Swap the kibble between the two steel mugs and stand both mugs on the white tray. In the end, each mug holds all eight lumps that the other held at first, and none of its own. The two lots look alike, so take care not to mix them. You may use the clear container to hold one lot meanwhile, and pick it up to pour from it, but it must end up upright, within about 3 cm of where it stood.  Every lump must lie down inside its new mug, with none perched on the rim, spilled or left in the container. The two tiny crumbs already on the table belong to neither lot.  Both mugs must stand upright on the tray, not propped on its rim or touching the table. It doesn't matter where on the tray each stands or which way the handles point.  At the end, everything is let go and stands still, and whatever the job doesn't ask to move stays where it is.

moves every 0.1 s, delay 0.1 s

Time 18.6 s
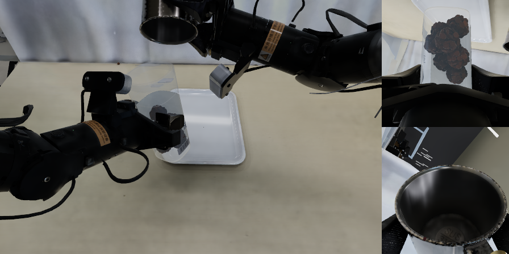C547 R495537344409485538493415448079 L491578329553542574415528545067

R506502517478507515490 L479494509503496501490
R507504517479507515490 L479493510503496501490
R507505516479507514490 L479493510502495501490
R508506516479506514490 L479493510502495501490
R507507516479506514490 L479494509502495502490
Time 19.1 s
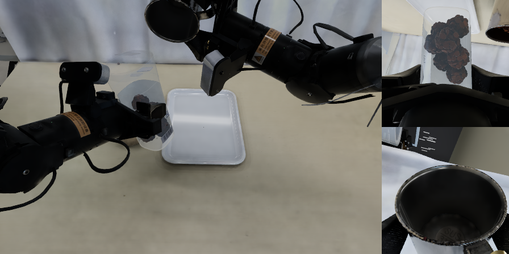C547 R498540351417482552505403475079 L484574333548538579413526541067

R507509515479506515490 L478496509501495503490
R508510515479506515490 L477497510501495504490
R508511515479506514490 L477498510501495504490
R508512515479507514490 L477498510501495504490
R508513514479507514490 L477498511501494504490
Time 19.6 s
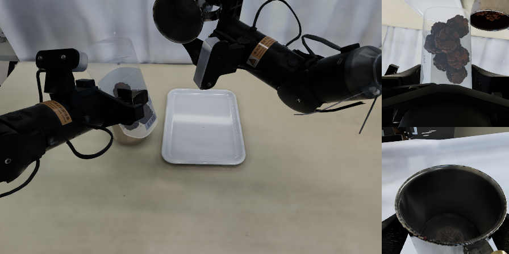C547 R501544357425485565522402502079 L475571337542537583409524535067

R508514513479506515490 L477498512501494504490
R508515513480506515490 L477499512501494505490
R508516513480506515490 L476499513501494504490
R508517512480507514490 L476498514501494504490
R507517512480507514490 L476498515501493504490
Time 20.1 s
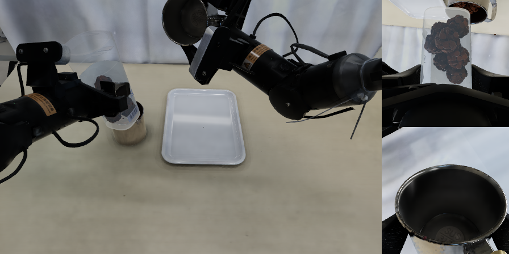C547 R504551363435492576541413526079 L466571341533537587406520528067

R507518512480506515490 L477499514501494504490
R507518512480506515490 L476501514500494505490
R507518512480507515490 L475504515499493504490
R506516512481507515490 L475505515499493505490
R506516512482507515490 L475507516499493505490
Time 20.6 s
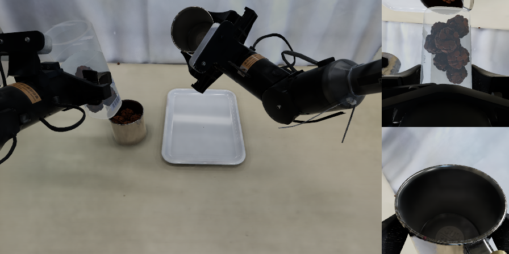C547 R507562367444506583559432544079 L457569346525536590403515521067

R506516512482507515490 L474508516498493504490
R505518512482507515490 L473508516498493504490
R505520511482507516490 L472508516499493504490
R504522511483507516490 L472509516499494505490
R504523511483508515490 L471509517499494505490
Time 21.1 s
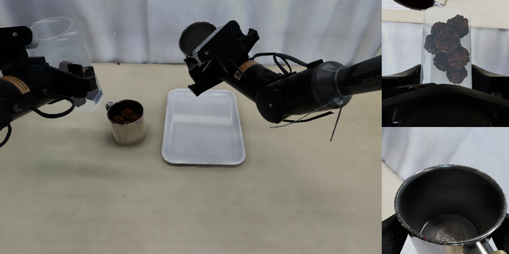C547 R510573371451519585575459552079 L446572351514538591401511511067

R504526511483508515490 L471507518499494505490
R505529511482508515490 L470506519500493505490
R504533510484508514490 L469506519500493505490
R504536510485507513490 L468508519500494505490
R503529508489506510490 L472506516500494504490
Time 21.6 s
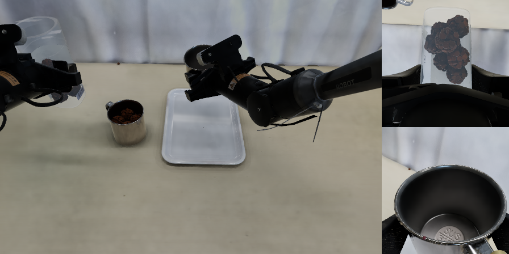C547 R511588374456534583586487550079 L435574358504539592400506502067

R502528508492505508490 L474506515500495504490
R502526508495504506490 L476505514500496504490
R502524508497504506490 L478505513500496503490
R503518507499503505490 L480505512500497503490
R502511507501502504490 L485504510500497503490
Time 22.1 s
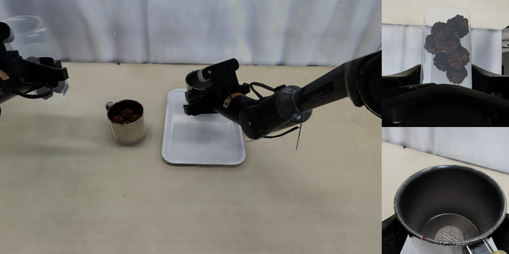C547 R512604374458542581589499546079 L426576362497540592400503495067

R501505507503501503490 L488503508500498503490
R501501507504501503490 L490503507
R500499507504501502490 L489502506
R500498506504501502490 L491502505
R500499506504500502490 L492502505500498501490
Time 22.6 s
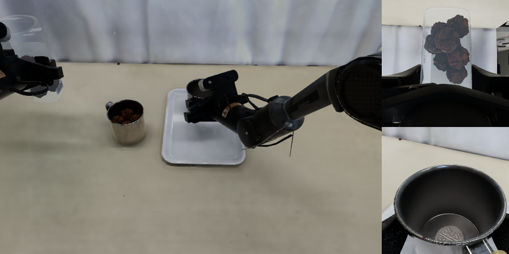C547 R512609374459541581589500545079 L422577364495540592400501494067

R501501505503500501490 L493503505
R501503504 L492503506
R501503503 L493502505
R502502503 L494501504
R502502502 L496501503
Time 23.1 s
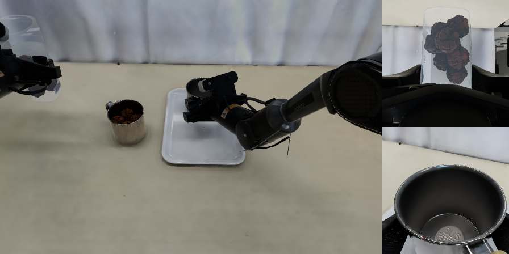C547 R511609375458538582589501545079 L421577365494540592400501493067

R502502501 L496502503
R502502501 L496502503
R502502501 L497501502
R502502501
R502502501
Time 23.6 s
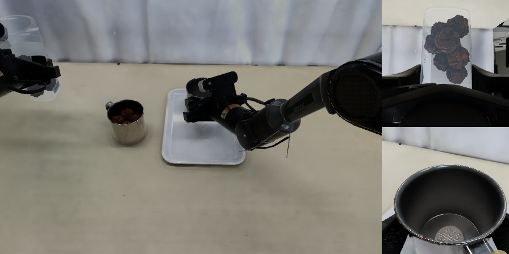C547 R511609376458538583589501545079 L420577365493540592400501492067

R502502501
R502502501
R502502500
R501502500
R501502500
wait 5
R501501499500500500521
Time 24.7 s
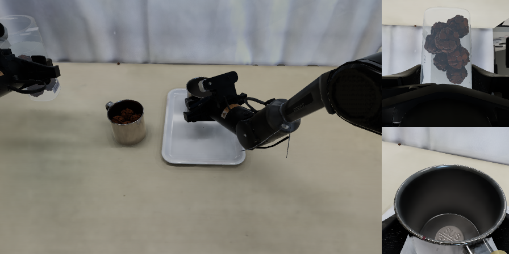C547 R511609376458538583589501545079 L420577365493540592400501492067

R501501499500500500521
R501501500500500500517
R498496499
R495493499
R495494499
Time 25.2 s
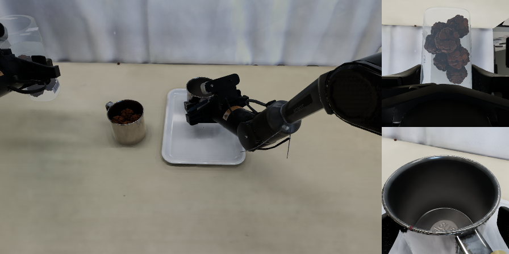C547 R513611376459539582590500544098 L420577365493540592400501492067

R496494499
R503488488
R510481476
R509483479
R509477479
R509470477
R504463466502497501500
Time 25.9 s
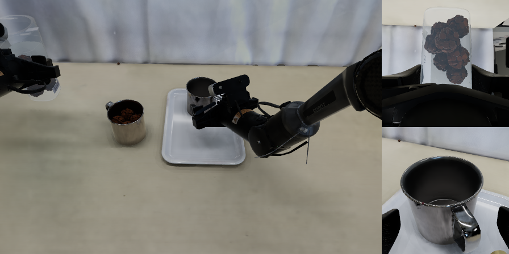C547 R518604367459540582590500544098 L420577365493540592400501492067

R497459458502495500500
R483468459502492501500
R473478463502491501500
R471486469501491500500
R467491472501491500500
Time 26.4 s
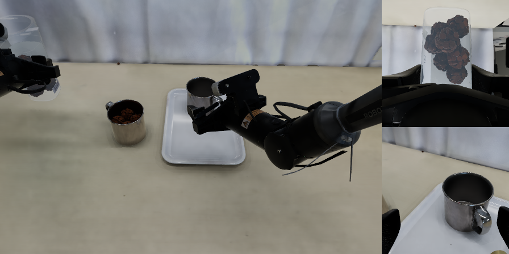C547 R512592351451537579585500553098 L420577365493540592400501492067

R465494475501490501500
R464497477501491501500
R462500480501491501500
R460502483501491501500
R460504487502491501500
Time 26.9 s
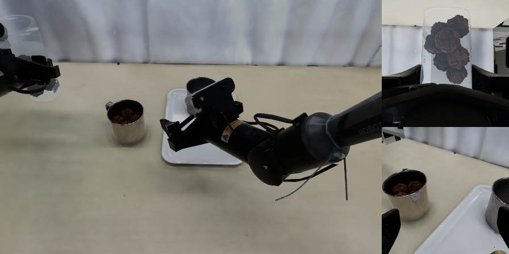C547 R497591341440537571577501564098 L420577365493540592400501492067

R460509493502492501500
R462513497501493501500
R466513500501495502500
R471510500502496502500
R478510503502497501500
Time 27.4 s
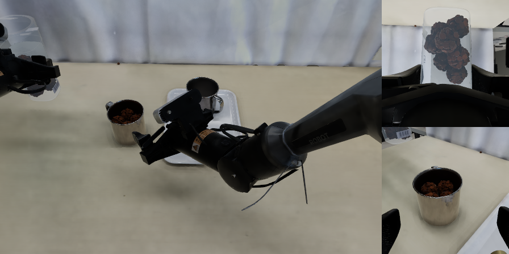C547 R484596339434536566571501571098 L420577365493540592400501492067

R484509506
R488508508
R490506507
R491505506
R492505506
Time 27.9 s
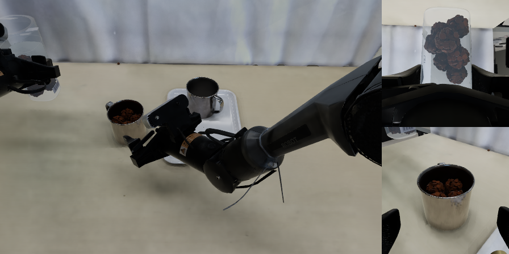C547 R480600341433536565570501571098 L420577365493540592400501492067

R492505505
R492505506
R493503504
R494501503
R496499502
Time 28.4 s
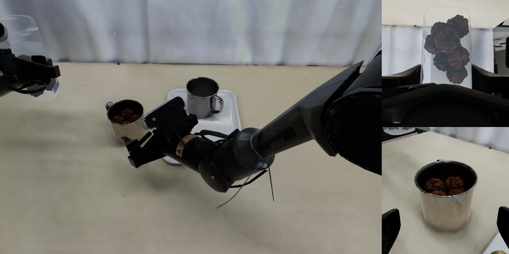C547 R479603342433536565570501571098 L420577365493540592400501492067

R496498502
R496498501
R496498502
R497498501
R497499500
hold
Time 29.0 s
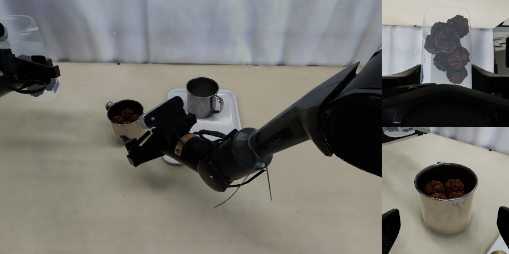C547 R478602343433535565570501572098 L420577365493540592400501492067

hold
hold
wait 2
R491506510
R483511518
R484511517
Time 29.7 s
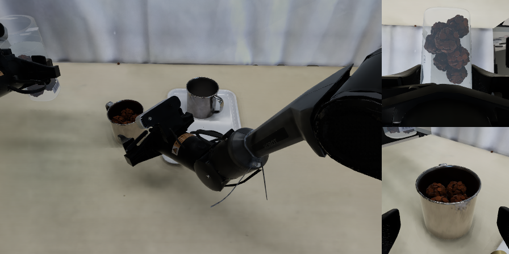C547 R474603345432533565569500572098 L420577365493540592400501492067

R487514515
R489514513
R490514512
R492512510
R496509507
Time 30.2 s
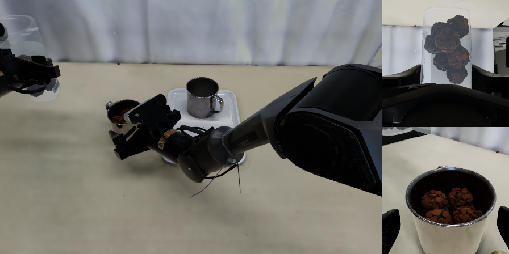C547 R469608351432533565569500572098 L420577365493540592400501492067

R497508506
R497507505
R497507506
R497507506
R497508506
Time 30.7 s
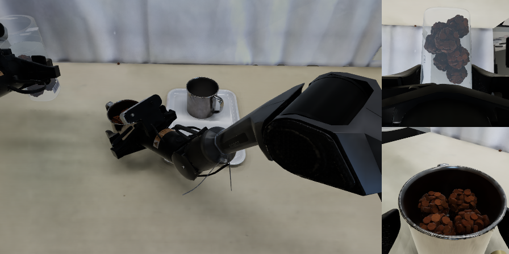C547 R466610353432533565569500572098 L420577365493540592400501492067

R497507506
R499506504499501500460
R501504502499501500460
R502502501499501500460
R502502501499500500460
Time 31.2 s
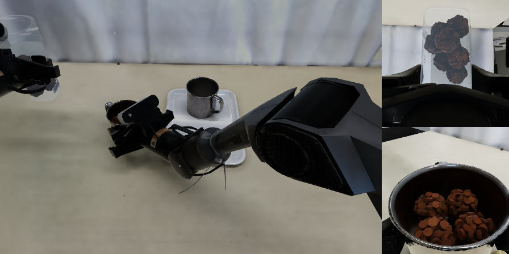C547 R465611354432533565569500572079 L420577365493540592400501492067

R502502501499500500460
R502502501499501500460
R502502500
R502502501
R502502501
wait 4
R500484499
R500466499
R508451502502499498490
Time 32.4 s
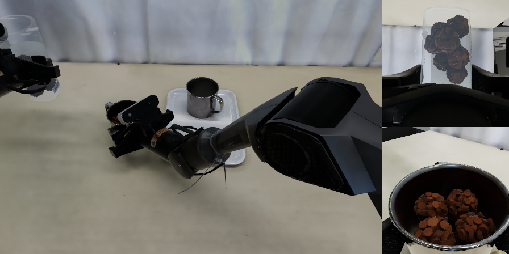C547 R466611353433536564569500572079 L420577365493540592400501492067

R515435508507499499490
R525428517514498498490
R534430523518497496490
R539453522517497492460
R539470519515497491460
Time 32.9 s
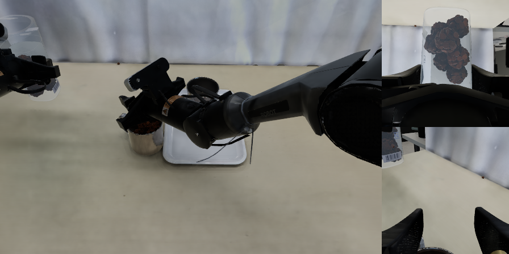C547 R475588360433530568568488573036 L420577365493540592400501492067

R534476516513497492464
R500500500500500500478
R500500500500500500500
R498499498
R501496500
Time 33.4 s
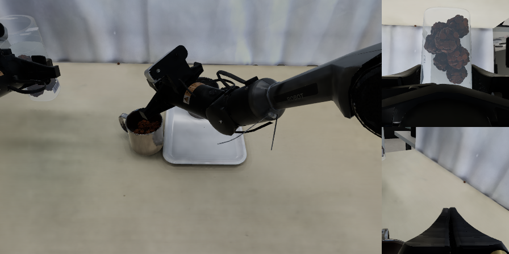C547 R481587363433530568566481573000 L420577365493540592400501492067

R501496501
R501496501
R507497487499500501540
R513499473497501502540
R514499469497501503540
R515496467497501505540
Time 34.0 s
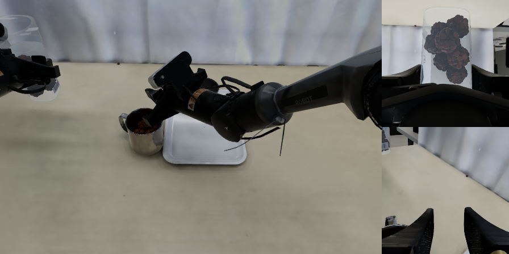C547 R486589357434533568567484573044 L420577365493540592400501492067

R513495464497501506540
R511495466497501505538
R511497465496502506522
R511500464496502506508
R510500467496502506500
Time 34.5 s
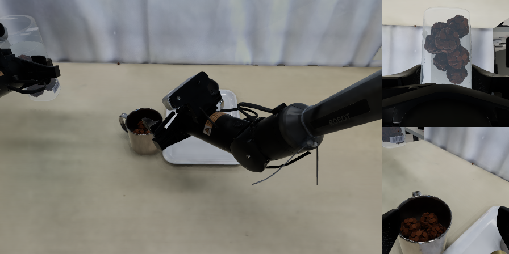C547 R491591342434534567568491572098 L420577365493540592400501492067

R505507474496502505500
R501511481497502505500
R498513485497502505500
R498512490498501504500
R497512497
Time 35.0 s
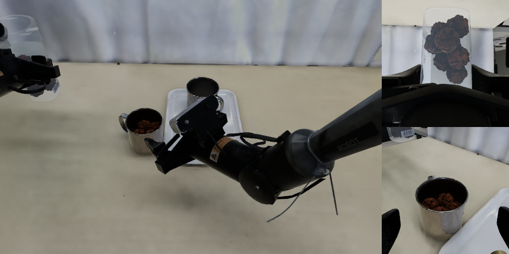C547 R493595334434534566570498571098 L420577365493540592400501492067

R495510502
R494508504
R493504505
R492502506
R493502505
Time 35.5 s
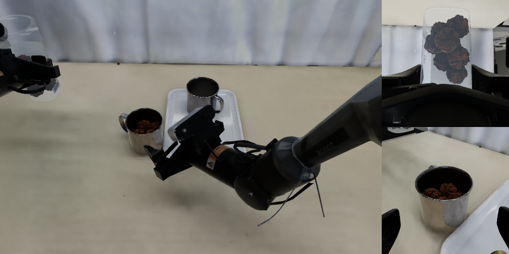C547 R491600335434535566570499571098 L420577365493540592400501492067

R493502505
R493501505
R495499503
R496497502
R497497501
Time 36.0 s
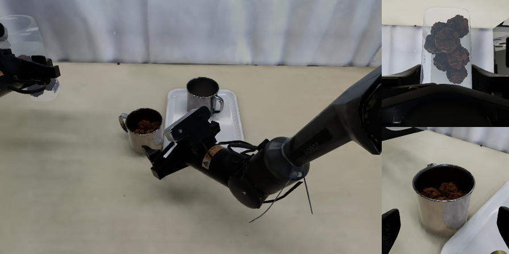C547 R490602336434535566570499571098 L420577365493540592400501492067

R497496501
R497496501
R497496501
R497497501
R498498500
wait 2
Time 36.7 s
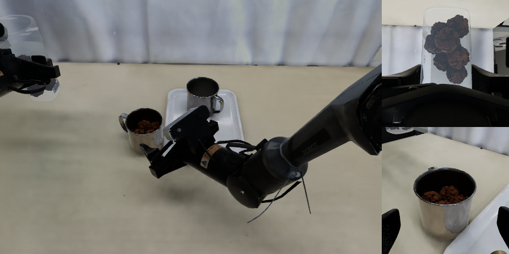C547 R489601336433534566570499571098 L420577365493540592400501492067

hold
R490508508
R482514515
R483514515499501500500
R485515513
R488515512
R489514511
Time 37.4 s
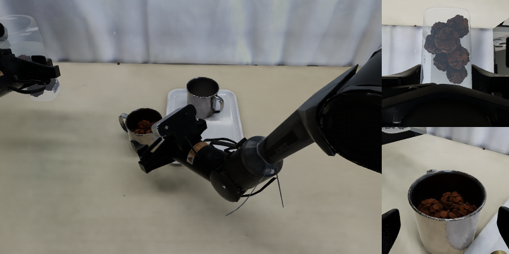C547 R482606342433532567571500570098 L420577365493540592400501492067

R491512510
R495509506
R496508505
R496507504
R496507505
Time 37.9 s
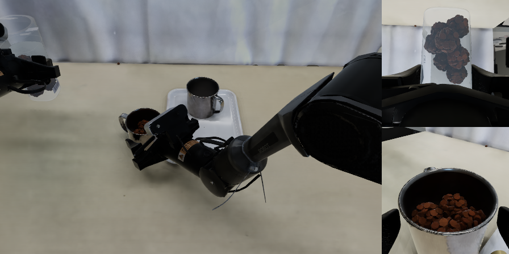C547 R479609345433533567571500570098 L420577365493540592400501492067

R496508505
R496508505
R496507505
R498506503499500498460
R500504501500500498460
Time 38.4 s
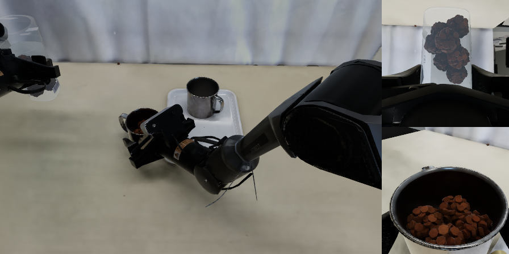C547 R477610347433533567571500570084 L420577365493540592400501492067

R501503500500500498460
R501503500499500499460
R501503500499500499460
R501503500499500499460
R501503500
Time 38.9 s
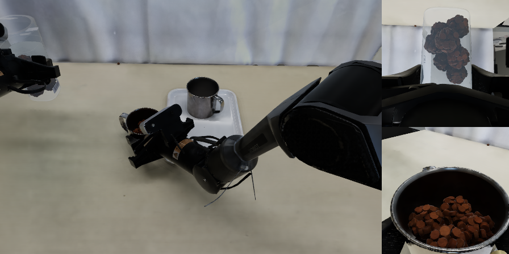C547 R477610348434533567571500570079 L420577365493540592400501492067

R501503500
R501503500
R501503500
R501502500
R501502499
R501502499
R501502499
R501502499
R500502499
R500502499
R501502499
R501502500
R497485499
R493468498
R499452504503499498490
R502435509508498499490
R512425519515497498490
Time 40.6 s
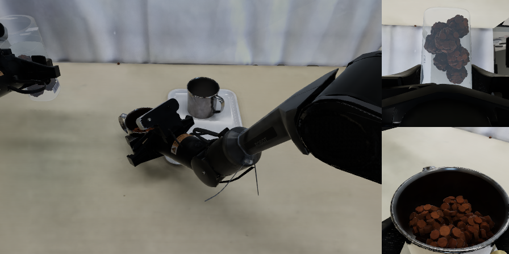C547 R477606346436541564570499571079 L420577365493540592400501492067

R520423527520496497490
R527434530522496496490
R529445529521496495490
R525454524519495496490
R525458524519495495490
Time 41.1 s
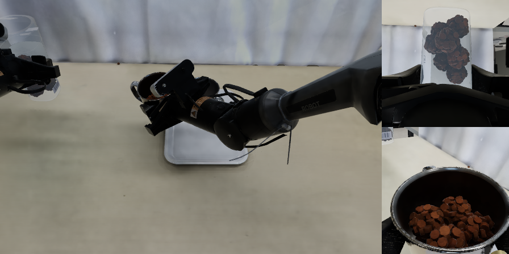C547 R488590357436536568565479573079 L420577365493540592400501492067

R526458526520495495490
R523459525519495496490
R524459527520495495490
R524457529522494495490
R521457527521494496490
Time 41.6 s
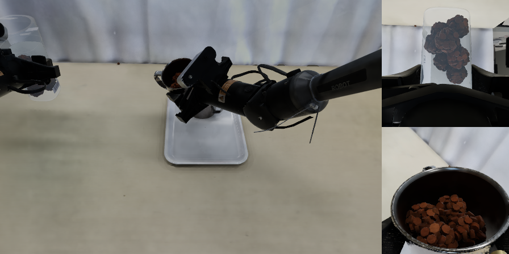C547 R501587366437535569556459572079 L420577365493540592400501492067

R521460529521494496490
R521465530521494494490
R518469526519494495490
R519473527519494494490
R520476530519494493490
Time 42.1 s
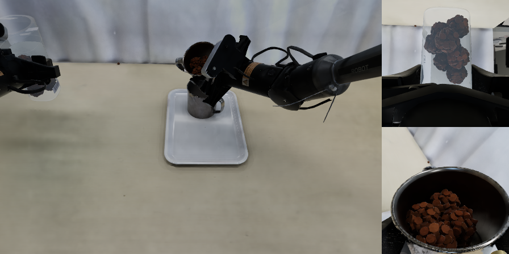C547 R513584378438532571546441566079 L420577365493540592400501492067

R516476526518495494490
R515479527518495493490
R513481527518495493490
R511481526517494494490
R506478518514495497490
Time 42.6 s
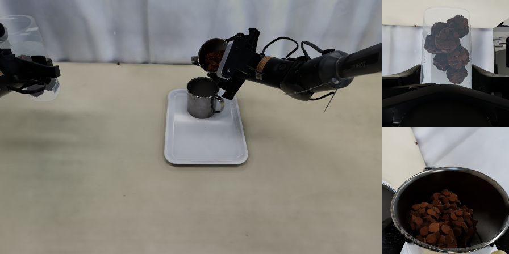C547 R522588389439531573532425559079 L420577365493540592400501492067

R503478515513496499490
R500478514513496499490
R499478514513496499490
R500478513512496500490
R499476511511496500490
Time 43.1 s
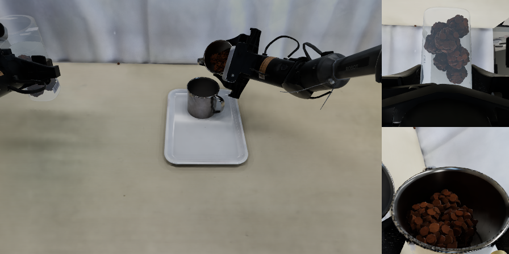C547 R525591394440531574525420554079 L420577365493540592400501492067

R499475510511497501490
R498475509511497501490
R498475510511497501490
R499475510510497502490
R499473508509497503490
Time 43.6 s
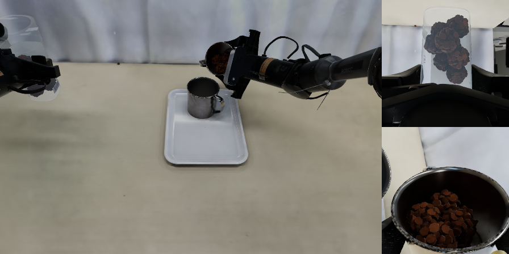C547 R526594397441531574521417551079 L420577365493540592400501492067

R498471506509497503490
R496470504509497504490
R494470503508497504490
R494470503508497504490
R494470503508497505490
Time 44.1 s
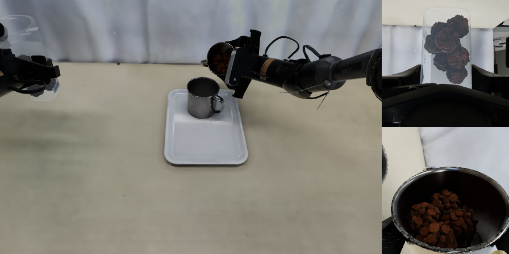C547 R526593398440530575520416550079 L420577365493540592400501492067

R495474502507498504490
R497481501505499503490
R500487501503500501490
R501492501
R501496501
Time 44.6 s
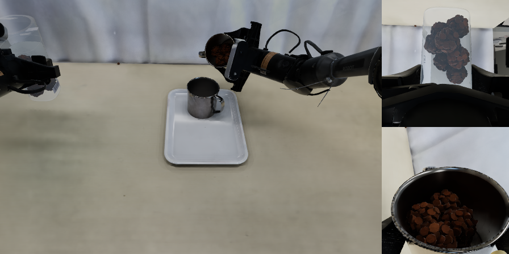C547 R525587398438524575522413545079 L420577365493540592400501492067

hold
hold
hold
R498503498505498495490
R495505495511496490490
R492506493516495485490
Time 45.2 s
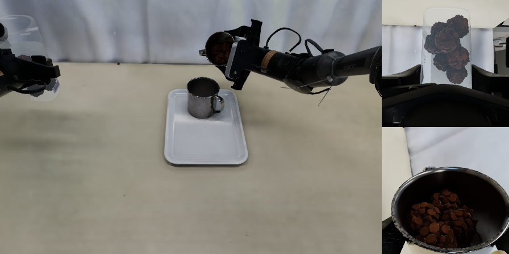C547 R525586398438522575518410541079 L420577365493540592400501492067

R490509491517495484490
R489511490517495484490
R487512488517494484490
R485511487517494484490
R485511487517494483490
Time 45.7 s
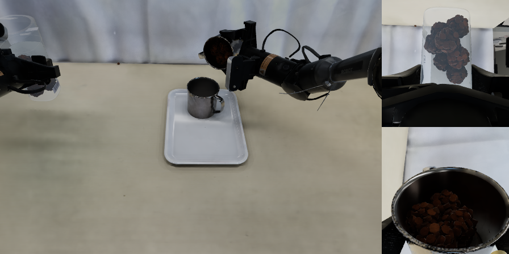C547 R523585396437515576494401515079 L420577365493540592400501492067

R486509488517494483490
R487508488517494483490
R487507488515494485490
R488506488514494486490
R488506488514494487490
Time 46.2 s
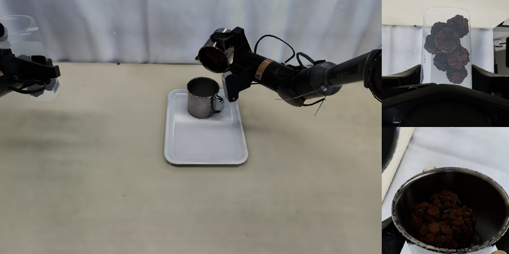C547 R520584394434510574473404489079 L420577365493540592400501492067

R487505488514494488490
R487505487515493488490
R487506486515493488490
R487508485516492488490
R486510484516492488490
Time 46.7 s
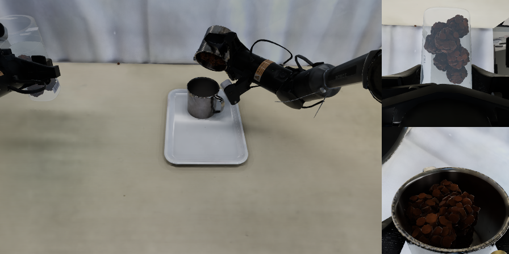C547 R517581391430503571460416465079 L420577365493540592400501492067

R486512484516491488490
R488515484514492489490
R489519486511493490490
R491521487509493491490
R491521487509492491490
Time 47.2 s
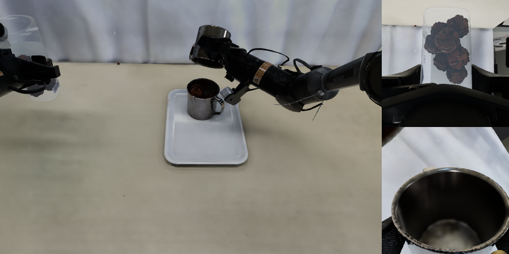C547 R513579387423496564455432442079 L420577365493540592400501492067

R491520486509492491490
R494518490506494493490
R496518494502497495490
R498518496499498497490
R499518497497499497490
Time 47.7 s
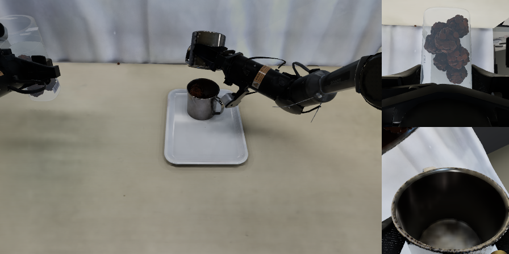C547 R511579384419493558456441432079 L420577365493540592400501492067

R499518497497499498490
R499518497497499498490
R499516497497499498490
R499511498
R500506499
